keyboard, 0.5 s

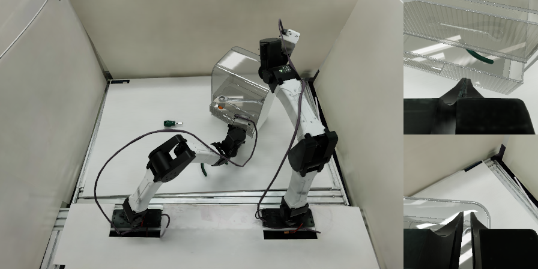R 283 609 696, 49 33 81, 85 4 -53, 9. L 153 870 572, 34 21 91, 94 -2 -35, 0. Camera 956, -2 85 53, 100 3 0

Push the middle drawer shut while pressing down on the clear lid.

R> x1 L> d14 w17
